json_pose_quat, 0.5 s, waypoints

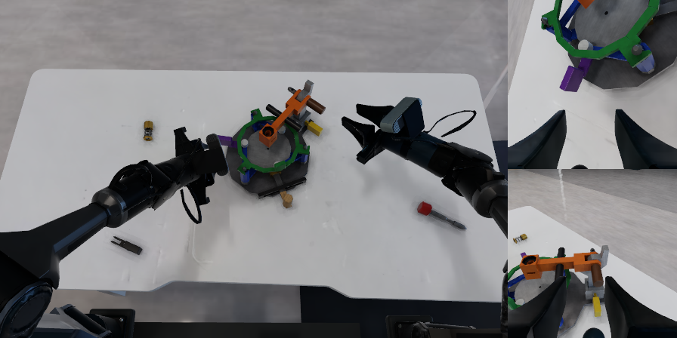R 393 -174 207, 65 69 -32, 72 -69 -2, 32. L 343 116 110, 57 -29 -77, -82 -31 -48, 43. Camera 2 1 852, 40 2 -92, 2 -100 -1
{"right": {"position": [0.393, -0.174, 0.207], "rotation": [0.236, -0.749, -0.315, -0.532], "gripper": 0.032}, "left": {"position": [0.343, 0.116, 0.110], "rotation": [0.066, -0.740, 0.582, -0.332], "gripper": 0.043}}

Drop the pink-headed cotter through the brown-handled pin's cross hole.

{"right": {"position": [0.388, -0.181, 0.202], "rotation": [0.224, -0.759, -0.314, -0.525], "gripper": 0.033}, "left": {"position": [0.293, 0.226, 0.088], "rotation": [0.124, -0.668, 0.733, -0.033]}}
